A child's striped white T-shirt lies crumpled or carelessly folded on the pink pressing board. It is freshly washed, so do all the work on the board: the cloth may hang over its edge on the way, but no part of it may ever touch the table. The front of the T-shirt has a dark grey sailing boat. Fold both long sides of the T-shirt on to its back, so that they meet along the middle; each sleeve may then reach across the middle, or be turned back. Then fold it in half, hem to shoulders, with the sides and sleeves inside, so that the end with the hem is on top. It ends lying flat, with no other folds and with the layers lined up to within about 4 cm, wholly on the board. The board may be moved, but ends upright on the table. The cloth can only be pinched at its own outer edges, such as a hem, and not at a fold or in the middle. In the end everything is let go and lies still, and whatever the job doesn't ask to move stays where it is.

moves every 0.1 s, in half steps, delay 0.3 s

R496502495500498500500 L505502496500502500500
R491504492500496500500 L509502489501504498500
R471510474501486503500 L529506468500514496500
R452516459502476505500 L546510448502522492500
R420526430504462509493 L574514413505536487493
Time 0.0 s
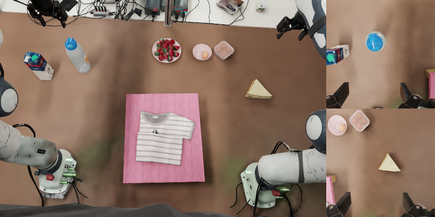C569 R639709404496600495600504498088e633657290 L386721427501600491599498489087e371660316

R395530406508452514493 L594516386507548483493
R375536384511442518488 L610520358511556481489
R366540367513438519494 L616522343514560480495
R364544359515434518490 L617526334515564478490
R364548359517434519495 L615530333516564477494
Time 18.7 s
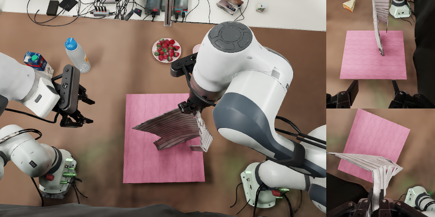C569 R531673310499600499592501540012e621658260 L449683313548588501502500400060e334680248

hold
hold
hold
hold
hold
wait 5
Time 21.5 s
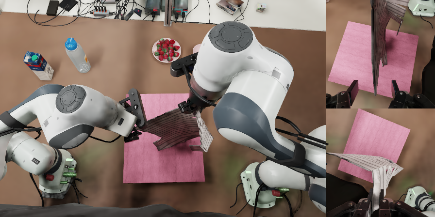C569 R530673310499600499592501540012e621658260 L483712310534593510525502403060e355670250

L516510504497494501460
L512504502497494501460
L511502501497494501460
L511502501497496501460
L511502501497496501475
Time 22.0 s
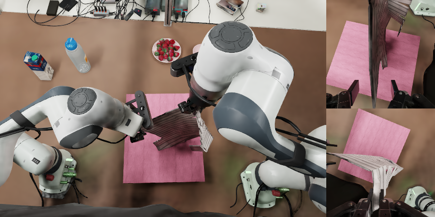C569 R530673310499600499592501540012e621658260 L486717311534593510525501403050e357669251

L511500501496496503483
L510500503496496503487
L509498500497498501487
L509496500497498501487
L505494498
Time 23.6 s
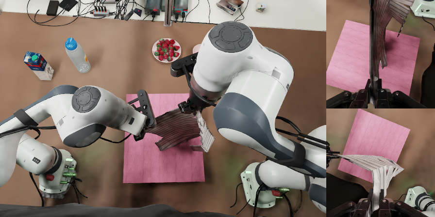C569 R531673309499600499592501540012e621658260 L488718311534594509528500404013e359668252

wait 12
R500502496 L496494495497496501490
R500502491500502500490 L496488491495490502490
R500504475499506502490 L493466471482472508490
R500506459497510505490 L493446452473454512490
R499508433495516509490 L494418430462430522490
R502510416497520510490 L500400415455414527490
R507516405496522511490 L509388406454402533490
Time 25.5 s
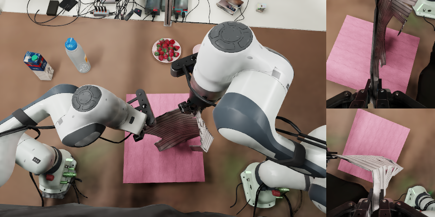C569 R530673309499600499592502539012e621658259 L486716309530595507536496407013e360668252

R511518403496524511490 L521382406453396535490
R510520409496534511490 L532386415455394534490
R505522418494542510490 L538390420456392533490
R493520434492564509490 L545410436461390524490
R485520450490580506490 L548426447467388518490
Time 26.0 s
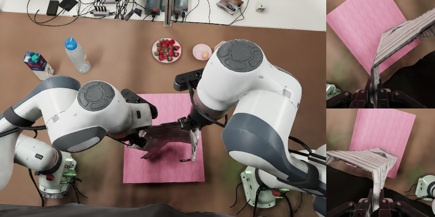C569 R529673294494600494595508529012e624659252 L481699292510600499585491448013e369667254

R477516471486600501490 L549448461474386510490
R471514486486612497490 L550466468480386507490
R468514496483620493490 L546478475484386505490
R469512498483624490490 L543486481488386505490
R475506500484624488490 L539492488491394504490
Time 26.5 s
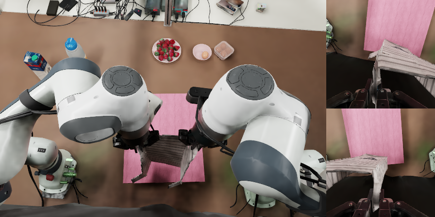C569 R527674282489599491598509484012e625662243 L486687282501599485597503524013e383663265

R478500502483624486490 L535494490495402504490
R483498502486610488490 L531496490496422503490
R486498501488596489490e450522479 L526496490496438500490
R490500501493568492490e460520477 L521496491497460498490
R495502502497548494490 L517494494495474497490
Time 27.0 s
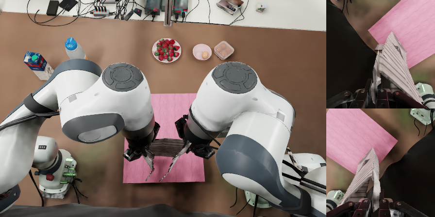C569 R522676281488598487558496419012e618664241 L492685280506598482558511581013e386665262

R496502500500528496490 L514494496496488495490
R497502498503516499490 L511492497494494494490
R495502497502510501490 L511492497494498494490
R497500496502506501490 L511492497495500493490
R497500498502506501490 L508492498497500494490
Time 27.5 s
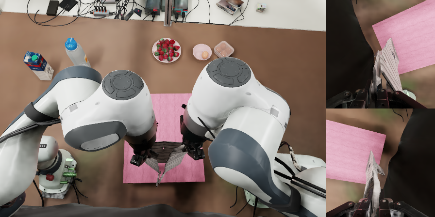C569 R521675282489598485525488404012e613665241 L494686279508598484537512592013e388667258

R497502498 L505496498
hold
hold
L501504503
L503504504
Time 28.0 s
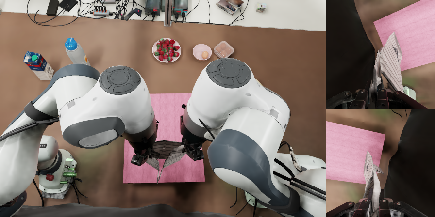C569 R520675282489598486523488403012e613666240 L495684278511598482536513592013e389667258

L502502505
L503500504
hold
hold
hold
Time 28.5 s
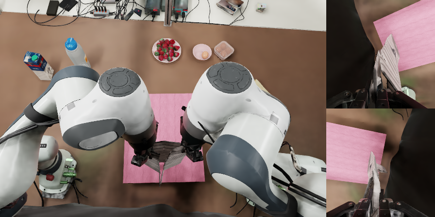C569 R520675282488599488521490403012e612667238 L495685278511598482536513592013e389668257

hold
hold
hold
hold
hold
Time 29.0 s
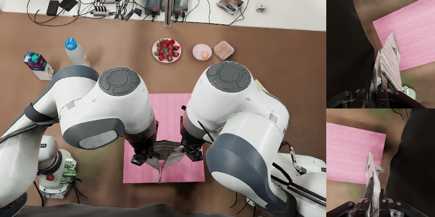C569 R520676282489599487521490403012e612667238 L495685278511598482537513592013e389668257

hold
hold
hold
hold
hold
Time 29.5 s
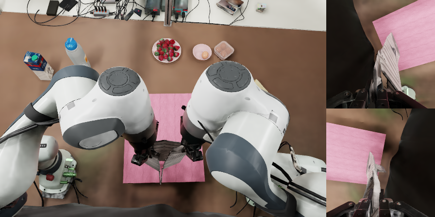C569 R520676282489598487521490403012e612667238 L495685278511598482537513592013e389668257

hold
hold
hold
hold
hold
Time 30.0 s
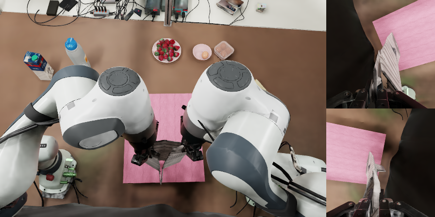C569 R520676282488598487521490403012e612667238 L495685278511598482537513592013e389668257

hold
hold
hold
hold
hold
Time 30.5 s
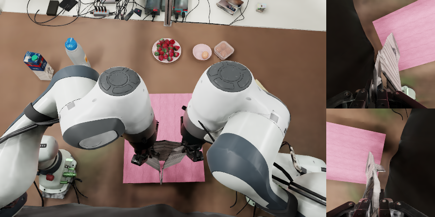C569 R520676282488598487522489403012e612667238 L495685278511598482537513592013e389668257

hold
hold
hold
hold
hold
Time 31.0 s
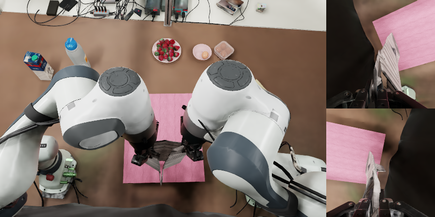C569 R520676282488598486522489403012e612666239 L496685278511598482537513592013e389668257

hold
hold
hold
hold
hold
hold
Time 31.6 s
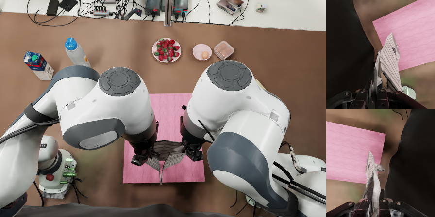C569 R520676282488598486522489403012e612666239 L496685278511598482537513592013e389668257

hold
hold
hold
hold
hold
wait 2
